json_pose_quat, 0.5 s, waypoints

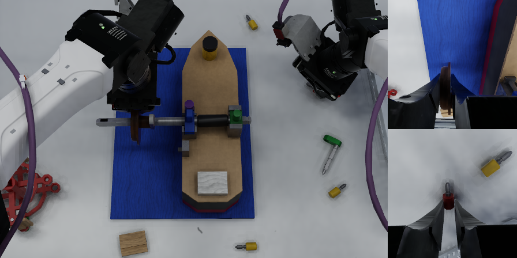R 426 -236 17, 22 25 -94, 81 -58 4, 14. L 347 100 104, 32 3 -95, 1 -100 -3, 13. Camera 4 4 860, 37 0 -93, 2 -100 1
{"right": {"position": [0.426, -0.236, 0.017], "rotation": [0.059, -0.874, -0.455, -0.158], "gripper": 0.014}, "left": {"position": [0.347, 0.100, 0.104], "rotation": [0.015, -0.986, -0.003, -0.164], "gripper": 0.013}}

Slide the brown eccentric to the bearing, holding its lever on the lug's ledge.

{"right": {"rotation": [0.054, -0.873, -0.457, -0.160], "gripper": 0.000}, "left": {"position": [0.342, 0.083, 0.130], "rotation": [0.009, -0.958, -0.020, -0.287], "gripper": 0.010}}
